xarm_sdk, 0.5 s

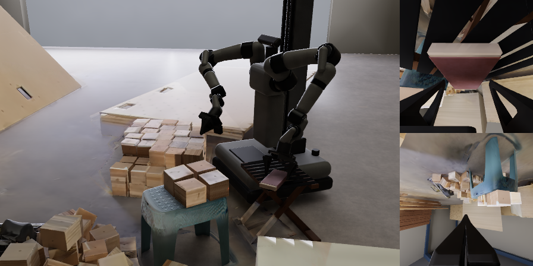R 393 124 412, 69 42 -58, -52 86 0, 0. L 191 472 324, 39 31 -87, -63 78 0, 89. Camera 972 1779 1050, -31 -89 -34, -95 33 0
right.set_servo_cartesian([392.8, 124.3, 412.3, 180.0, 54.2, -148.9])
right.set_gripper_position(0)
left.set_servo_cartesian([191.2, 472.4, 324.5, -179.9, 29.8, -140.9])
left.set_gripper_position(836)

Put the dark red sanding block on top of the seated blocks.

right.set_servo_cartesian([392.5, 124.5, 412.0, 180.0, 54.3, -148.9])
left.set_servo_cartesian([190.6, 470.3, 314.9, -179.7, 29.5, -141.1])
left.set_gripper_position(847)
